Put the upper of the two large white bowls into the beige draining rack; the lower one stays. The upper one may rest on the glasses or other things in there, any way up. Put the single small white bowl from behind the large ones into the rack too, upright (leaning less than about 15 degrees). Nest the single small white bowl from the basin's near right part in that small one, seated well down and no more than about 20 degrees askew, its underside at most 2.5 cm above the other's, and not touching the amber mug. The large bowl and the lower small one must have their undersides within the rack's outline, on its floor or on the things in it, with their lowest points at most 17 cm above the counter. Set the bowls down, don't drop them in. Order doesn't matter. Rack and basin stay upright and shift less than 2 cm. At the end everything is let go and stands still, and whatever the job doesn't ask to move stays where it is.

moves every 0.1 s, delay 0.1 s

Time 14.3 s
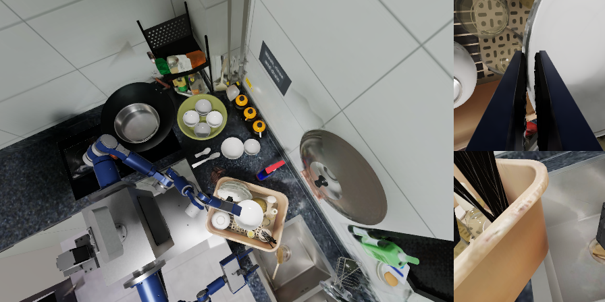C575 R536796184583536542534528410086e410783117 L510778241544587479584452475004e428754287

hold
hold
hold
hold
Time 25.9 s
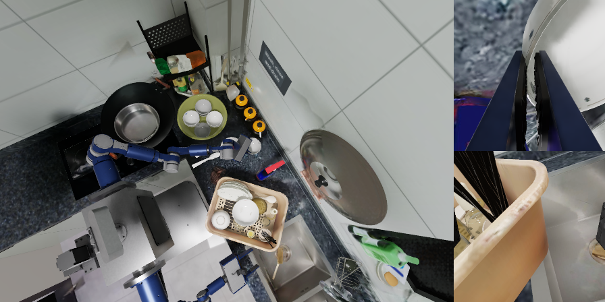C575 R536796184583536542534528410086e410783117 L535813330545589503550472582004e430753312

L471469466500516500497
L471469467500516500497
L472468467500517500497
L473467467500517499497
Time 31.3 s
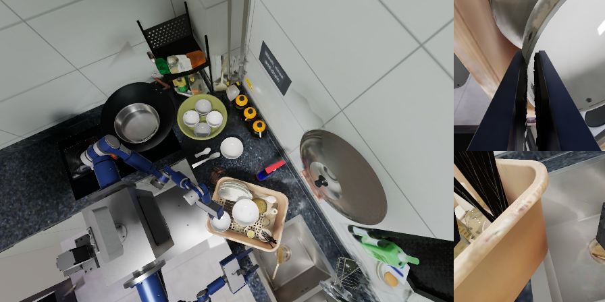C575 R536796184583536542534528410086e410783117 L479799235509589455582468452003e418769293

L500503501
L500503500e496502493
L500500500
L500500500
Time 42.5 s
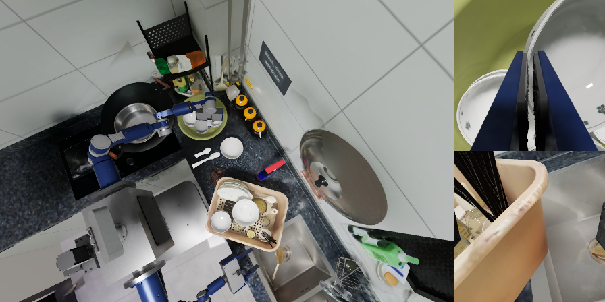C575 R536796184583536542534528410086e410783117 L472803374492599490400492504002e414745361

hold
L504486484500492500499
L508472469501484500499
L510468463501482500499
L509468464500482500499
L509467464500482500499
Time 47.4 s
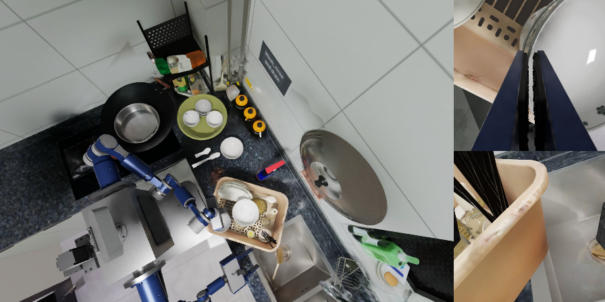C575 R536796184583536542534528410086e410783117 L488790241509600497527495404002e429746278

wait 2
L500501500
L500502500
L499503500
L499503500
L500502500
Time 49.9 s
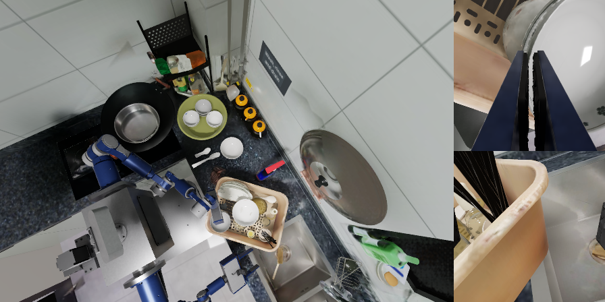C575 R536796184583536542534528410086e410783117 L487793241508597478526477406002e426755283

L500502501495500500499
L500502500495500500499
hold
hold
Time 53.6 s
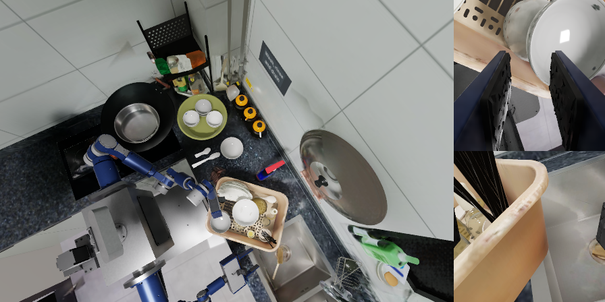C575 R536796184583536542534528410086e410783117 L486777247508595470526469408023e429750286

hold
hold
hold
hold
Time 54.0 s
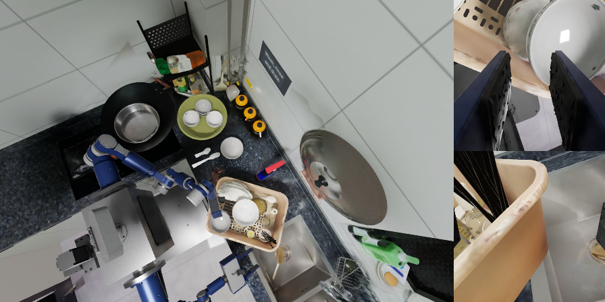C575 R536796184583536542534528410086e410783117 L486777247508595470526469408023e429750286

hold
hold
hold
hold
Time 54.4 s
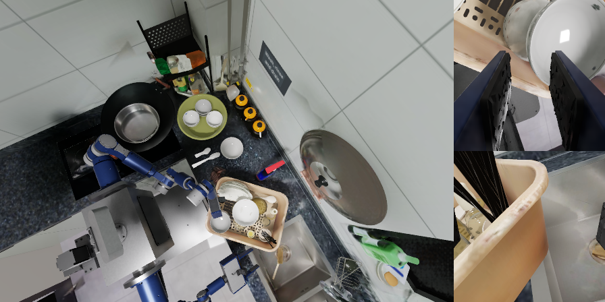C575 R536796184583536542534528410086e410783117 L486777247508595470526469408023e429750286

hold
hold
hold
hold
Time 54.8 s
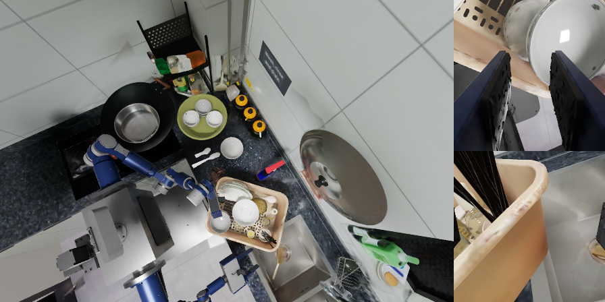C575 R536796184583536542534528410086e410783117 L486777247508595470526469408023e429750286

done
